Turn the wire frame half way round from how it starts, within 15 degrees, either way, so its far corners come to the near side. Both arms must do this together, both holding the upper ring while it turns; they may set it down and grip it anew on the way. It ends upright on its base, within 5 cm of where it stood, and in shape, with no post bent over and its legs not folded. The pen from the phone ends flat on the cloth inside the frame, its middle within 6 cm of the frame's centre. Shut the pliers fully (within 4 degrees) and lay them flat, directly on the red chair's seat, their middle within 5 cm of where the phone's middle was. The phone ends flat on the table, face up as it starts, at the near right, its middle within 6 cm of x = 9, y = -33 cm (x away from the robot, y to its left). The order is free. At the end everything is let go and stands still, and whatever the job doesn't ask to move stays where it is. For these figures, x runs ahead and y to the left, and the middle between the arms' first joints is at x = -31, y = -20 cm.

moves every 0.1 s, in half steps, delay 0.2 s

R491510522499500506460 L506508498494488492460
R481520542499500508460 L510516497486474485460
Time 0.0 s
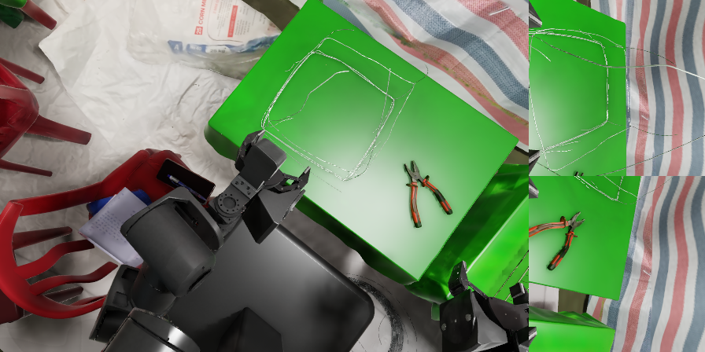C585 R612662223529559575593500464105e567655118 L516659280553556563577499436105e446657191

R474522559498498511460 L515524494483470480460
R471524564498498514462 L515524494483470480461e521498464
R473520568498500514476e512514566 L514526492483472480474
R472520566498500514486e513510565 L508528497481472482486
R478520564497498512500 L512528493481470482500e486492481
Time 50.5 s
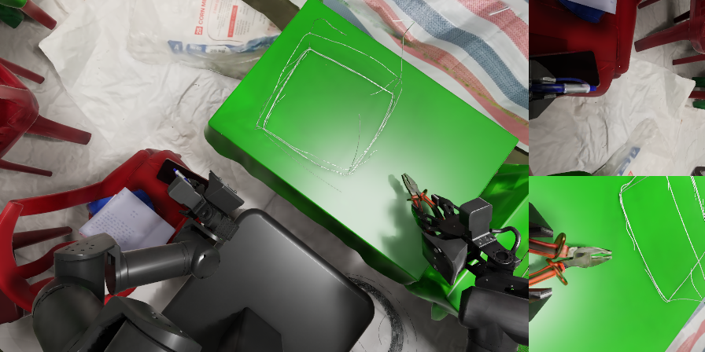C585 R599701252472574561591499543048e598652137 L452731267452572550571498570008e421643214

R482502473499494498490 L539452499502516499492
R479504468499492498490 L547444503500520497492
R485504476 L534462502500514497492
R485504476499496498490 L536464501500514500492e488492491
R482502473499494498490 L543454501500518500492e487490490
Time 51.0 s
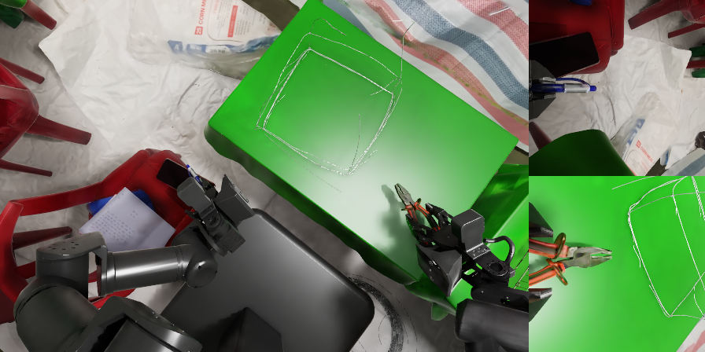C585 R596701247471574560589498546048e598651132 L460721267460572557580496561008e417639215

R481504467499494498490 L548444504500518497492
R486504475 L531462505502512499492
R488504477499494498490 L536462505502514499492
R485502474500494497490 L546454505500518500492e494494495
R482502469500494497490 L556444511500520497492e494496492
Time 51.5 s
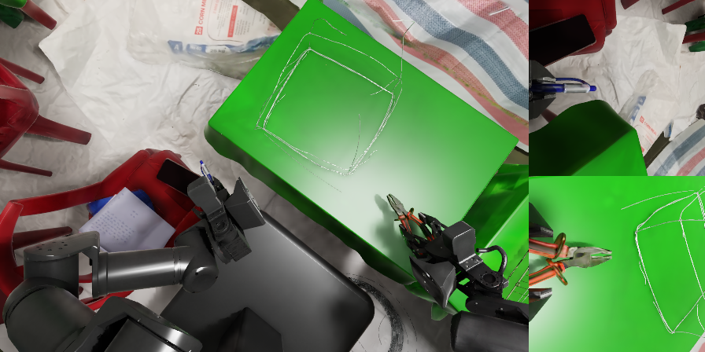C585 R592701241469575558586497550048e598650127 L470711266468572561587497548008e415637215

R486504475 L533462508500512497492
R489504476499496498490 L534464512502512499492
R487502472499494498490 L545458514500516500492
R483502468499492498490 L557448520500518497492e505504504
R489504476 L538464514502512499492e503508488
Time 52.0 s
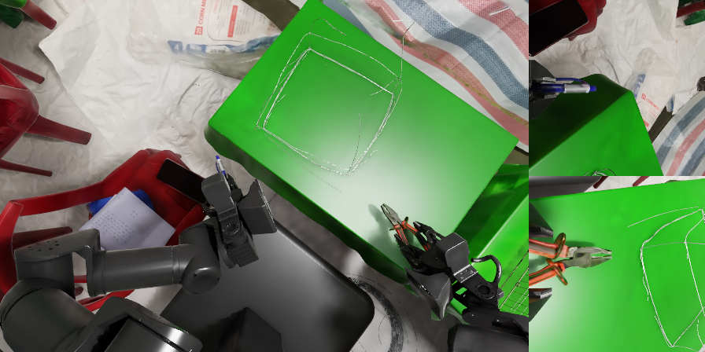C585 R588701235467575557584496555048e598649121 L482700269479573565594496535008e414636216

R489504476499496498490 L535466517500510497492
R487502472499494498490 L544462522500516497492
R485502466499492498490 L555452534503518498492
R489504476 L538466524502512499492e513512500
R489504476499494498490 L538470527502512499492e515516496
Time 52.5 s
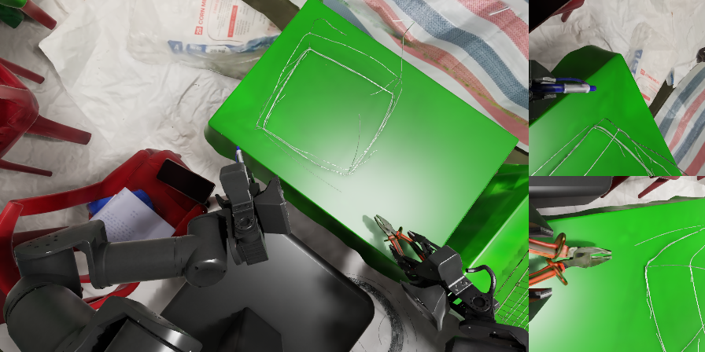C585 R585701229464576555580495559048e599646116 L493691273489573567598495521008e416637219

R487504470500494500490 L544470532500514497492
R487504465500492500490 L552460543502516496492
R491506474 L538470531502512496492
R491504474499496498490 L537476537503512498492e520512513
R487504470499494498490 L545480544502516499492e526514518
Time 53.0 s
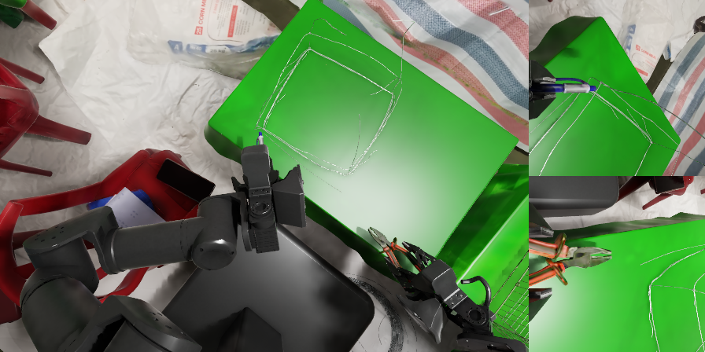C585 R582701222462576553577495564048e600643110 L505684280500573568599493508008e421640224

R487506465499492498490 L549476559502516496492
R494506475 L529482543503510498492
R494506475500494500490 L529490543503510498492
R492504469500492500490 L540500550502516499492
R490508463497492500490 L543498565503516498492
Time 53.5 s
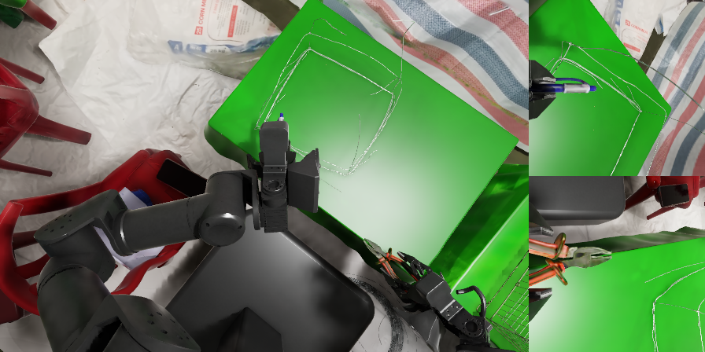C585 R579702217459576551573494568048e600640106 L515680289510573568599490495008e426641229

R492506473 L528498544502510499492e525508516
R492506473498496501490 L524510542503510500492e525510514
R492508469500492500490 L534520552502514499492
R491512464500492500490 L535524564503514500492
R495510474 L522514543501510502492
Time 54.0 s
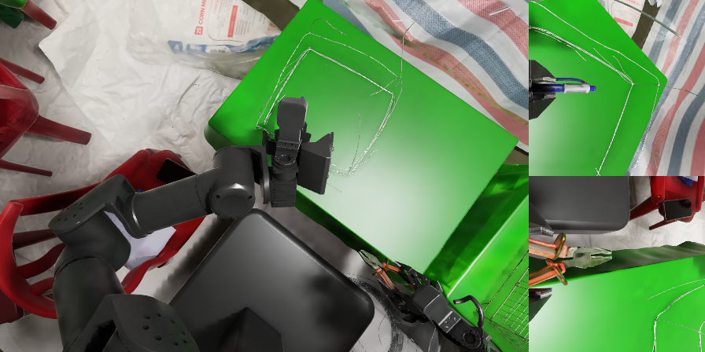C585 R577702210456576548569494572048e602636102 L524682301521571567598489482008e432642235

R497512472497496500490 L517526537501508502492
R495514469498492501490 L527540542501512502492
R495516464498490501490 L526550548501512504492
R498514471497494500490 L516532535502508503492
R497516472497496500490 L513538530502506503492
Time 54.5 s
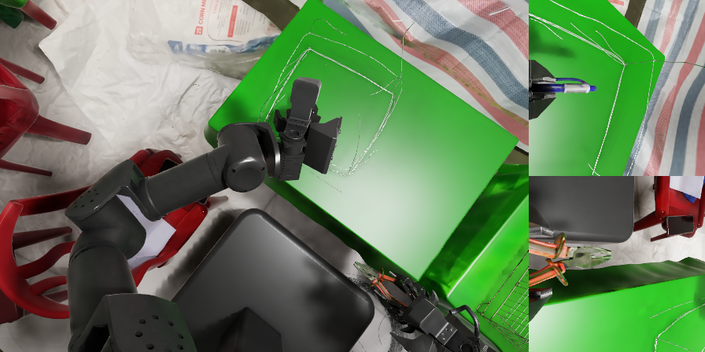C585 R576705202453576545564495577048e603632098 L532691313528570565595490470008e439642241

R496518471498494501490 L519552533501508504492
R496522468498492501490 L518558534499508506492
R499518476497494500490 L513540528501506504492
R500514480497496500490 L508534521501502504492e528510501
R498512481 L510532517501502504492e530510500
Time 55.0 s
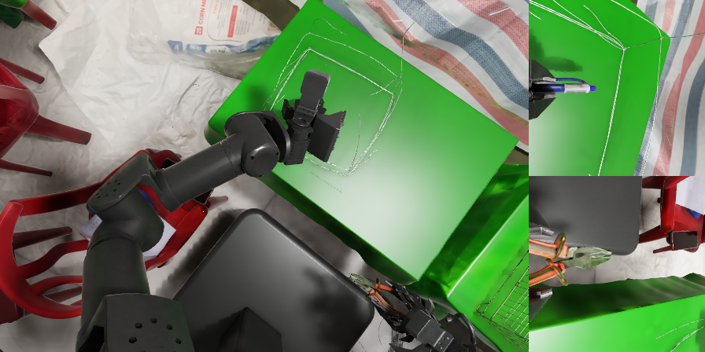C585 R575708197450576542560495580048e604629096 L537701319531571564593492464008e446644244

R500514483498496501490 L508530514
R499512486 L504522515500500503492
R500510490 L504518512
R498506491498498501490 L504512512500500503492
R498508491 L503512510
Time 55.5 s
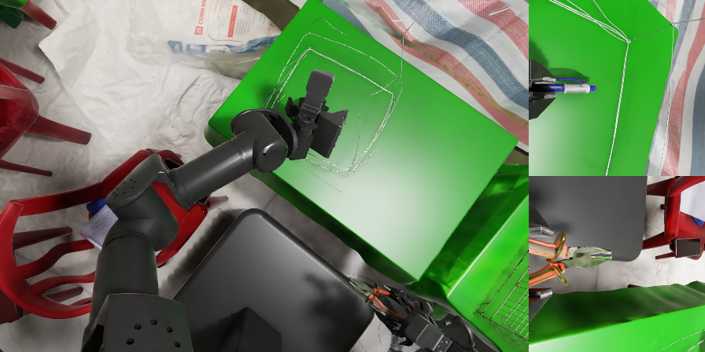C585 R574710195449576540558496582048e604628096 L539708321531571563592494462008e452645244

R498508491 L503510510501502502492
R498506491499498498490 L502512509
R498506491 L502510509
R500506493 L502506506
R499504496 L501502504
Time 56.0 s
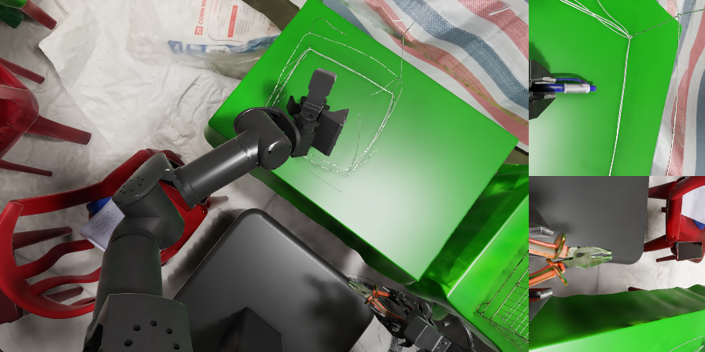C585 R574711193448576539556496582048e605628096 L540711323530572563592495461008e454645245

R499504496 L499498506
R500504497 L498498504
R500502497 L498498504
L498498504
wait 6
L500498500501500502540
L500498500501500502540
L492480489499500498540
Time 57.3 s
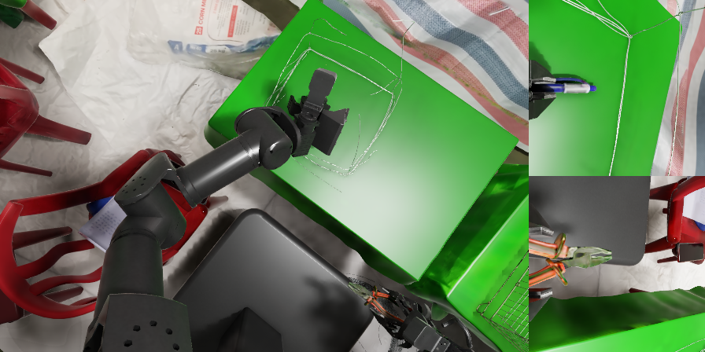C585 R574711193448576539556496583048e605628096 L540711324530572563592495461024e453645245

L480462477500500497540
L469438458499494496540
L466428441499490496539
L463424427499486496524
L459428421498480497512
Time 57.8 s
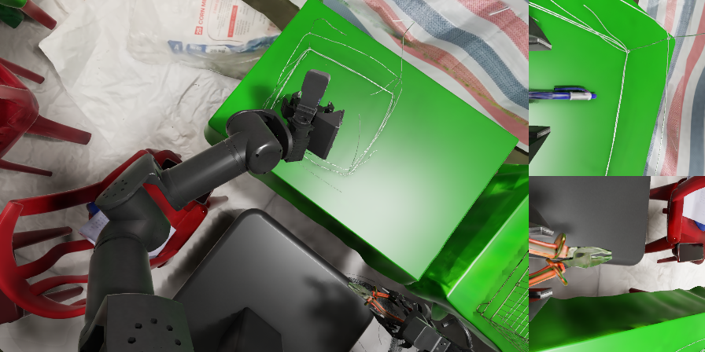C585 R574711193448576539556496583048e605628096 L534700317528571565594494466086e445644242

L461448427496480498500e465514449
L463464437497480500500e477516450
L459474441496478501500
L476484461497488500500
L471494464497486500500
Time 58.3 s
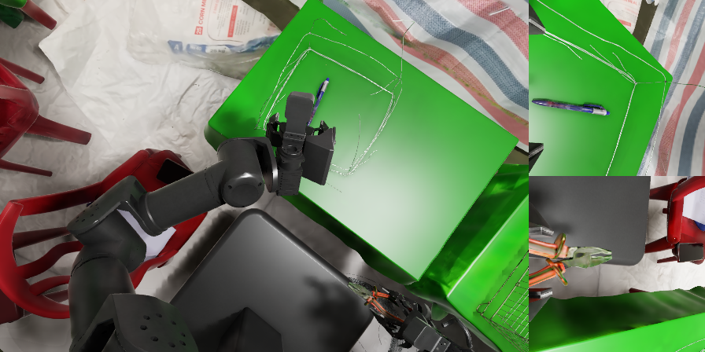C585 R574711193448576539556496583048e605628096 L522688301514573567599494485097e435646232

L453500457496478501500
L448504447494476502500
L469502465496486501500e492512456
L467510472497488500500e491512452
L449516468497482500500
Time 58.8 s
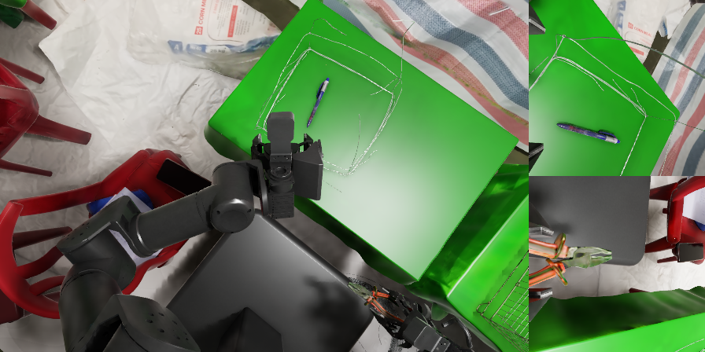C585 R574711193448576539556496583048e605628096 L513687291504575566600495501097e430647223

L437524459496478501500
L461514471497486500500
L462520476497488500500e493504450
L449526475497482500500e492504436
L436536468494480499500
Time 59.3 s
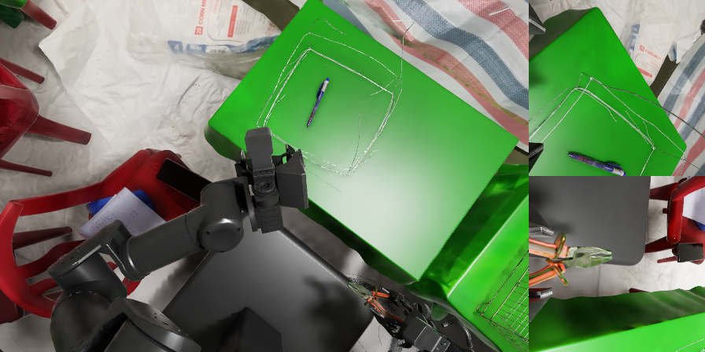C585 R574711193448576539556496583048e605628096 L502691285495576565599494515097e427648211

L459522478497486500500
L460524480497486500500
L452534479497482500500
L438544474496480501500e503498433
L458530481496488501500e509502446
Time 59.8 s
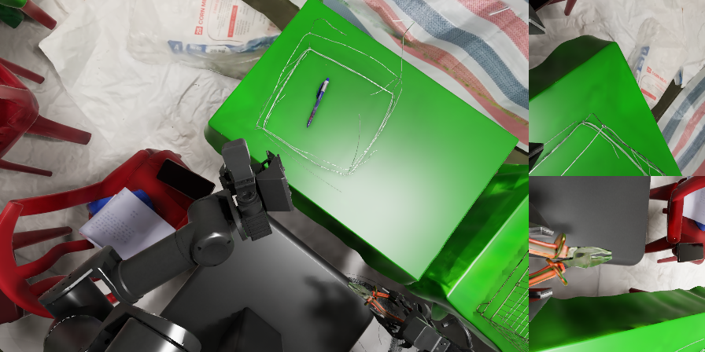C585 R574711193448576539556496583048e605628096 L489699280486577562595494530097e425647200

L458532484496486501500
L450538487497482500500
L439550478496480501500
L459532485496488501500e511500462
L462534486496486501500e517504465
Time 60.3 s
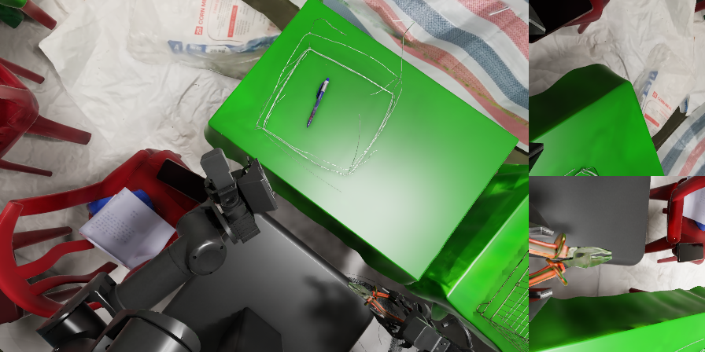C585 R574711193448576539556496583048e605628096 L477708276478579557590494544097e426647189

L453542487497482500500
L442554483496480501500
L460536487497486502500
L463536490497486502500
L456546491496482501500
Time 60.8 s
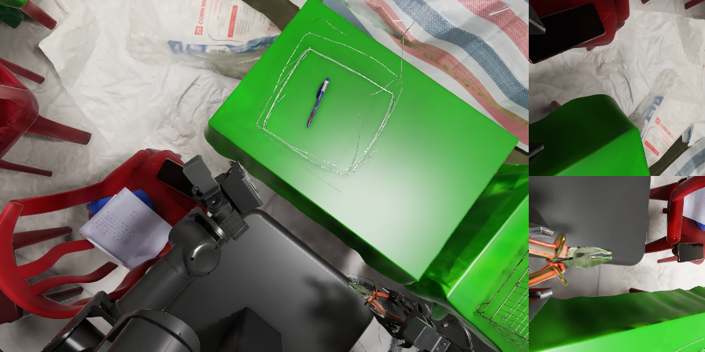C585 R574711193448576539556496583048e605628096 L467717273471580552583495555097e429647182

L447556489496478501500
L467536492497486500500
L468538494496486501500e500504513
L459548495497482500500e503508518
L452560493496480501500
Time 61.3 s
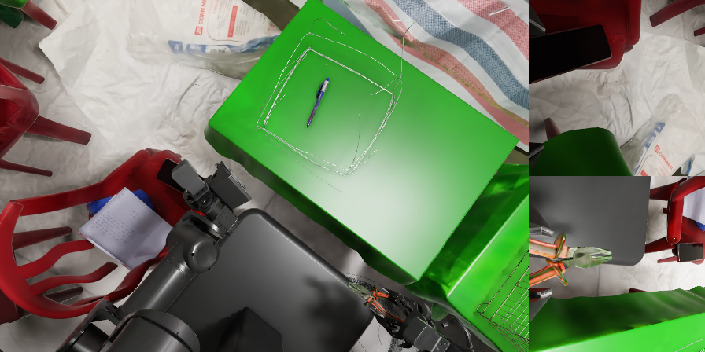C585 R574711193448576539556496583048e605628096 L458728272464582545574496567097e432649181

L471540492496488501500
L472538496496486501500
L464550499497482500500e511512524
L459556495496480501500e510512530
L469540495497488502500
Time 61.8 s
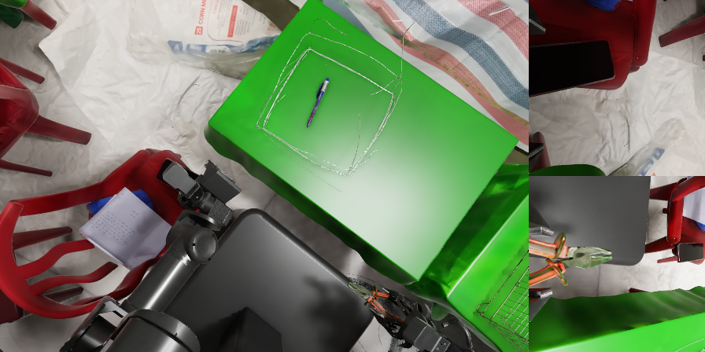C585 R574711193448576539556496583048e605628096 L448740271458583537564498577097e435651184

L480532497497490500500
L482532496497490500500
L482528499497490500500
L486522498497492500500e500504523
L487516500498492501500e494500522
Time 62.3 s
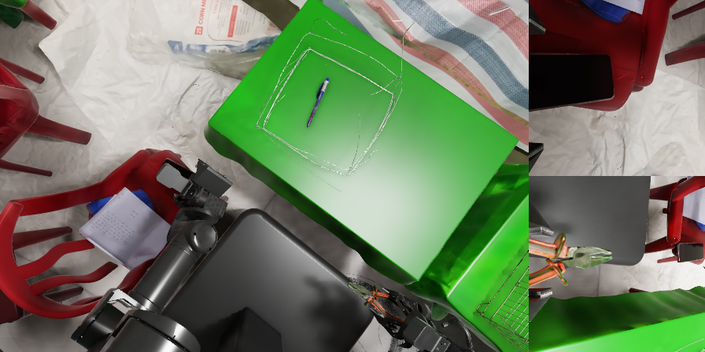C585 R574711193448576539556496583048e605628096 L442749270454583531556500583097e437654189

L492514499
L496514495497496500500
L492514496
L493512498499496498500
L493512498500494500500
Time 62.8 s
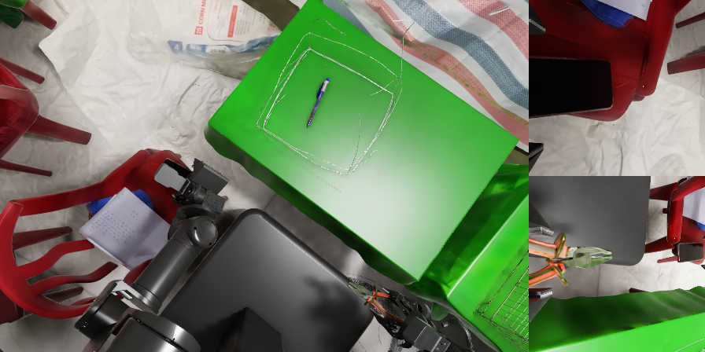C585 R574711193448576539556496583048e605628096 L439752271452583528552501585097e438654193

L497508500e497500512
Le491498512
hold
L502502496
L501502494
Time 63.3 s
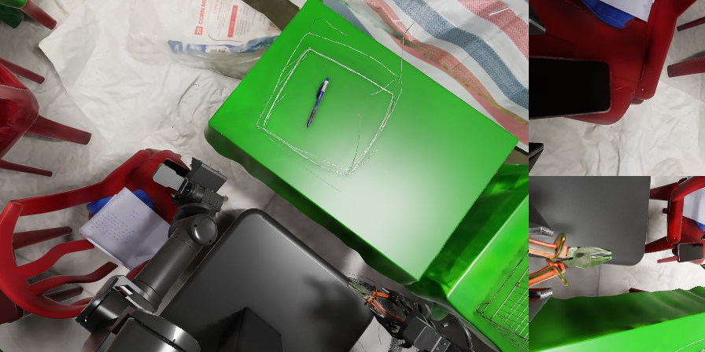C585 R574711193448576539556496583048e605628096 L438753271452583528550500586097e438655195

L501502494
hold
L494516502499498498500
L485532506499496498500
L488522507
L491520504
L494526505500498500500
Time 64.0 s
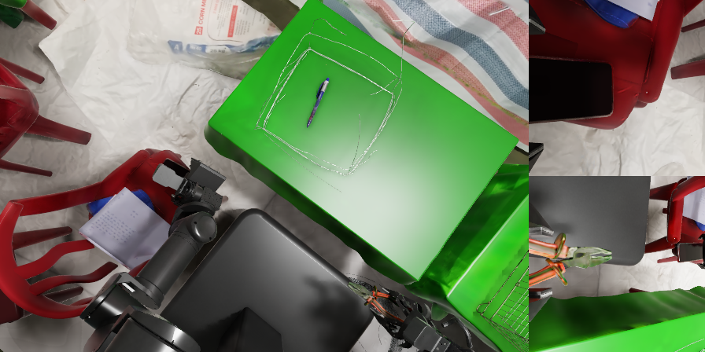C585 R574711193448576539556496583048e605628096 L436757271452584526549501587097e440655197

L492526503
L495514504
L495512504e499500518
L498514504e500500520
L498512504
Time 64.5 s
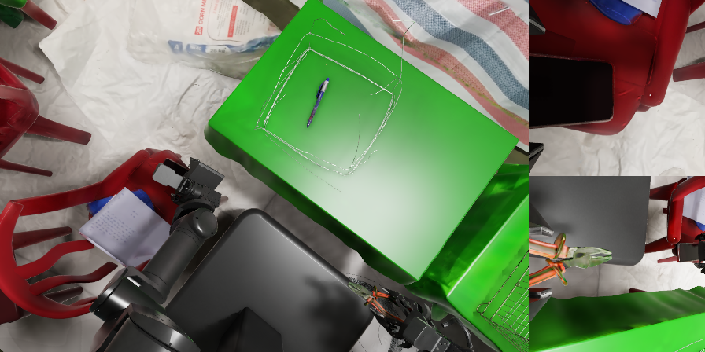C585 R574711193448576539556496583048e605628096 L435763272452584525547501588097e442657200

L500512503
L498514501
L500514503
L501510502
L501504502
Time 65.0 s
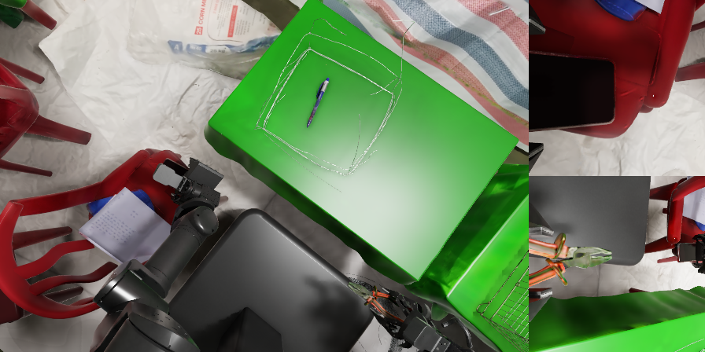C585 R574711193448576539556496583048e605628096 L434766272451583525548501588097e444657203

hold
hold
hold
L500500500500498500460
L500500500500498500460
L500500500500500500460
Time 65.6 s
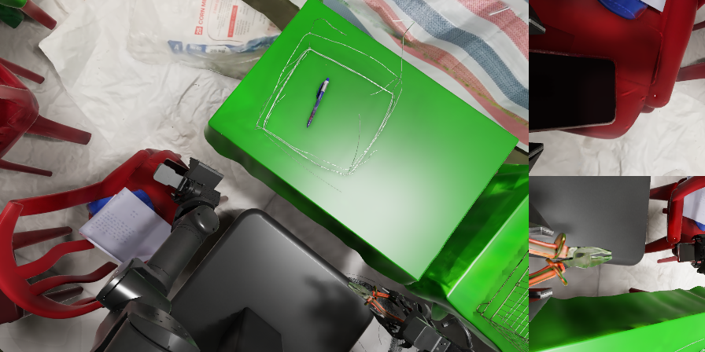C585 R574711193448576539556496583048e605628096 L434766273451584525548501588090e444657203

L500500500500500500460
L498500501500500500460
L498500501500500500460
L500484500
L500470503503498500490
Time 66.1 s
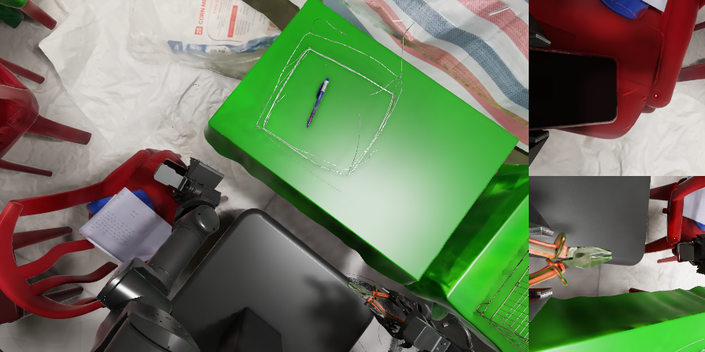C585 R574711193448576539556496583048e605628096 L435766272451584525547501588079e442656202

L499442506
L499420506
L500444507
L503480508
hold
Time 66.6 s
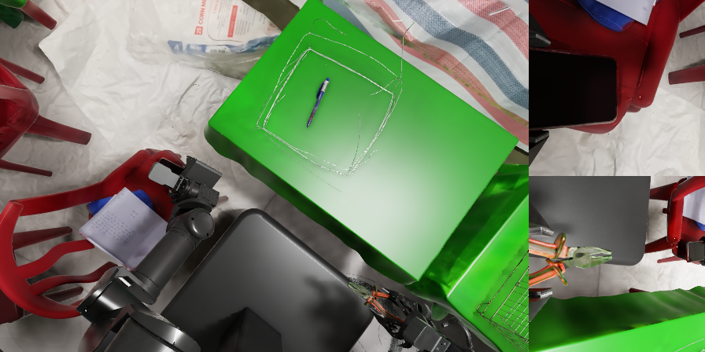C585 R574711193448576539556496583048e605628096 L434754273451583526546500589079e437654198

hold
hold
L531470485503514500490
L561444467506528501490
L581434457506536498490
L584430455504536499490
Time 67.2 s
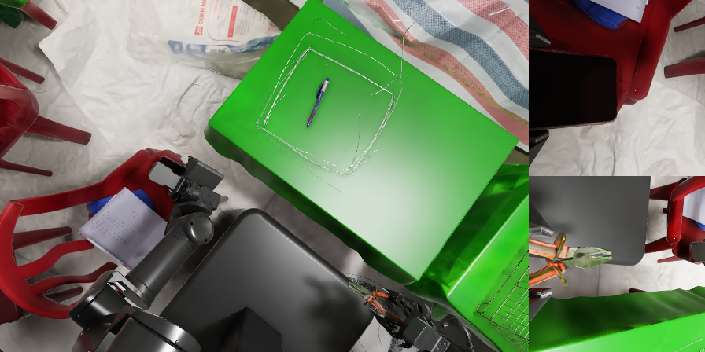C585 R574711193448576539556496583048e605628096 L442747269454582534557499582079e431651194

L586428458506536501490
L589430459506536498490
L588434457506538498490e478474467
L589434459504538499490e482478469
L589436459504536499490
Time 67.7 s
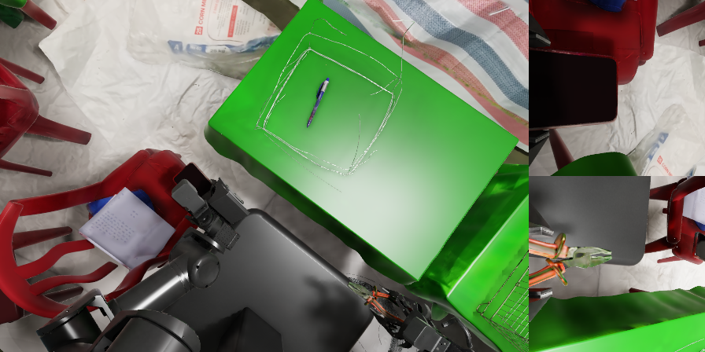C585 R574711193448576539556496583048e605628096 L461731260466580550579495561079e423645186

L591434462504538499490
L581446467503532500490
L571458475502526499490e502498489
L564462479502524499490e506500485
L540474487502516499490
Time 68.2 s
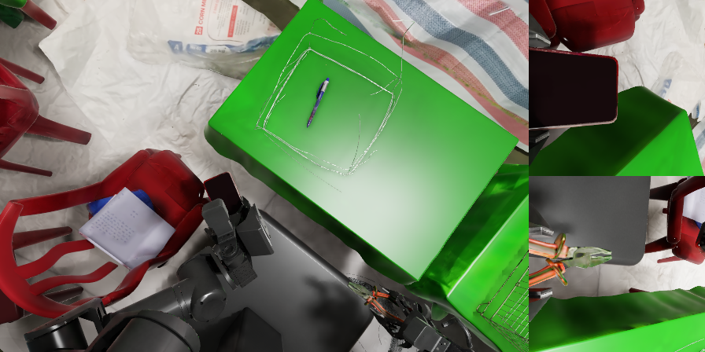C585 R574711193448576539556496583048e605628096 L482717251482578560594495535079e420641184

L543478491502516499490
L555474487501522502490
L571466485503526500490e515510496
L545476494502516499490e515508486
L545482494500514497490
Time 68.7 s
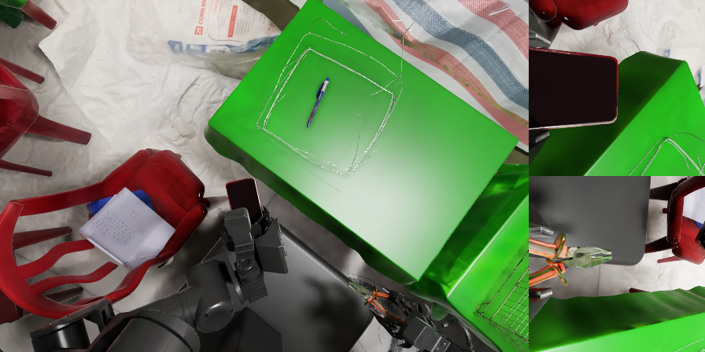C585 R574711193448576539556496583048e605628096 L495710247492577563599496516079e421642184

L558480494501520502490
L574474492500526500490
L548480497502516499490e519512496
L546486498502514499490e524514489
L561488495498520501490
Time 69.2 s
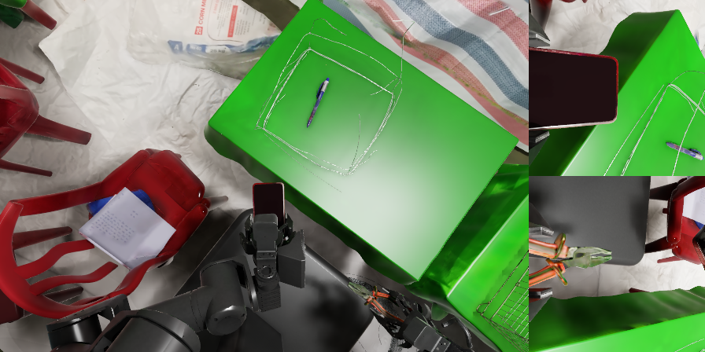C585 R574711193448576539556496583048e605628096 L508706245503577564600496500079e426646185

L576482498500526500490
L548484501502516499490
L547488500500514500490e532518499
L563492498498520501490e545524504
L578488501498524501490
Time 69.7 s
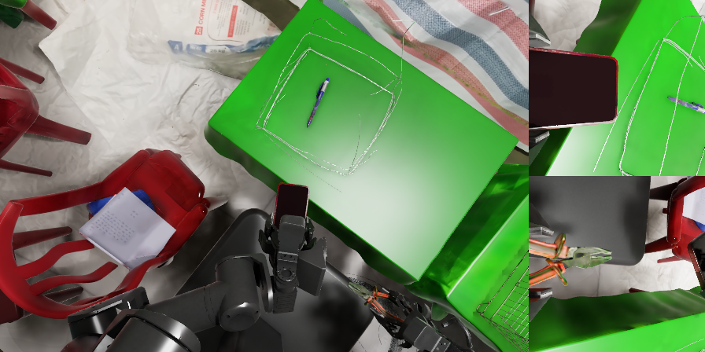C585 R574711193448576539556496583048e605628096 L521704243512578561599498484079e432651187

L548492504500514500490
L548494501500514500490
L562498499498522501490
L578496501498526501490
L551496505500516500490
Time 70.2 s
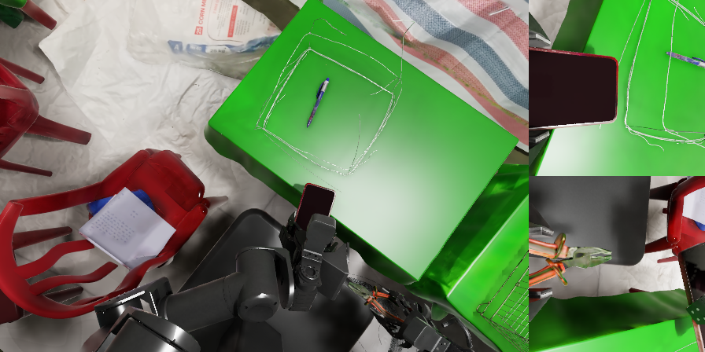C585 R574711193448576539556496583048e605628096 L539702243523579557593499464079e443656192

L551498502498514501490
L564502499497520502490
L578500501498524501490
L549500506501516502490
L550502503498516501490
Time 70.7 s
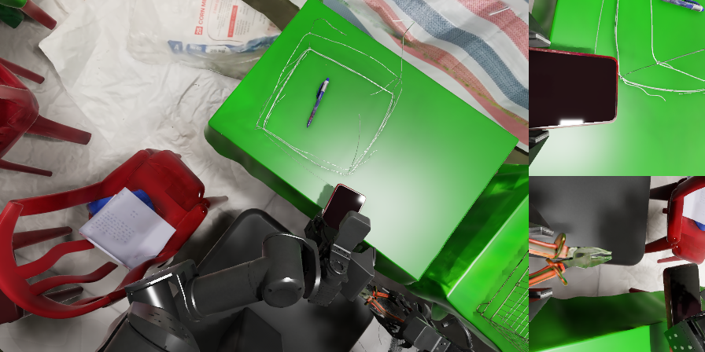C585 R574711193448576539556496583048e605628096 L554702243530580551586500449079e455660201

L564506502498522501490e545502554
L578504504498524501490e555500564
L551502505501516502490
L550504503498516501490
L563510501498520501490
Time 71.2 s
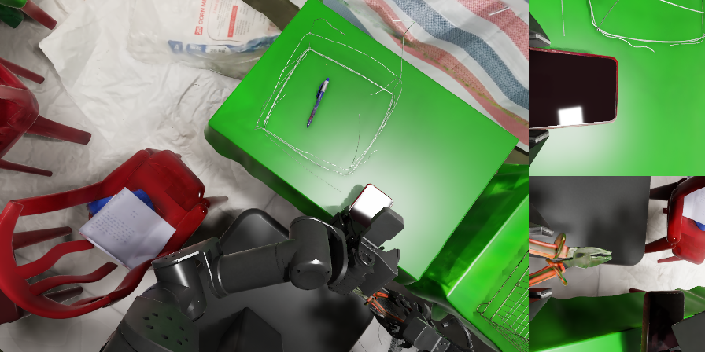C585 R574711193448576539556496583048e605628096 L567703244536581546578500437079e466660211

L575508507500522503490e558486564
L548504504500514503490e536486558
L548508507501516502490
L559516506500520503490
L565514507500520503490
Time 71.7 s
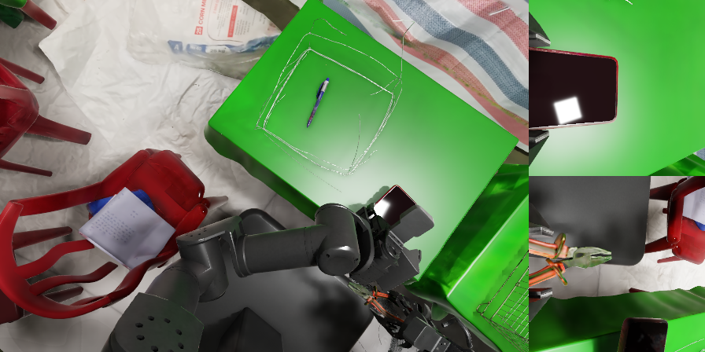C585 R574711193448576539556496583048e605628096 L580706244542583537567500425079e477657222

L548508507500514500490
L535514507501510502490e527478540
L529518506501508502490e525478541
L526516505501508502490
L521514504500506500490
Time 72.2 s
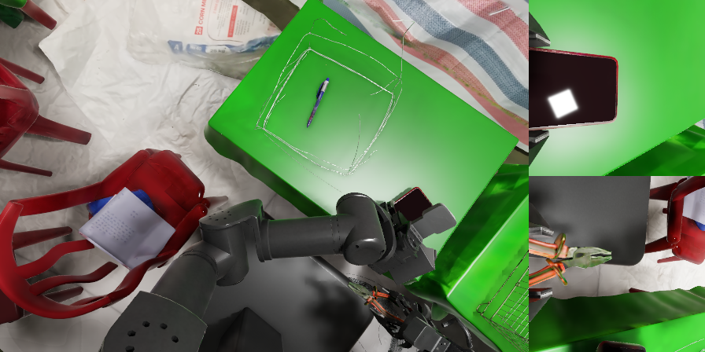C585 R574711193448576539556496583048e605628096 L593710244546583532557500418079e486653229

L520510503500504500490
L515506504500504500490
L514504502e514484525
L514504505500502500490e513482528
L512506506503504500490
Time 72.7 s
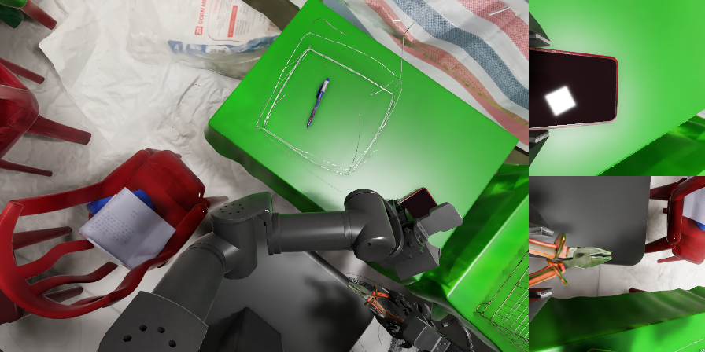C585 R574711193448576539556496583048e605628096 L597713244547584529553499415079e491650233

L511508504
L510502500
L506498501e506492508
hold
hold
